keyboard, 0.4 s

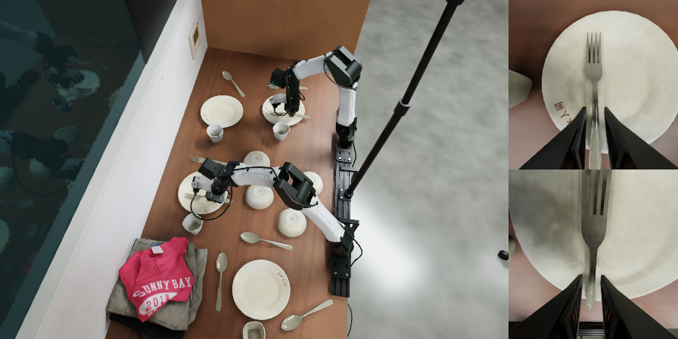R 179 1215 1064, 7 100 -2, 14 1 99, 27. L -172 1214 620, -40 91 6, 15 0 99, 27. Camera 1252, 0 85 53, 100 0 0

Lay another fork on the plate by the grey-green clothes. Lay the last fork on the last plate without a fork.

R> a10 r32 w54 k2 q1 j8 z9 L> d4 r38 w51 e1 j5 z9
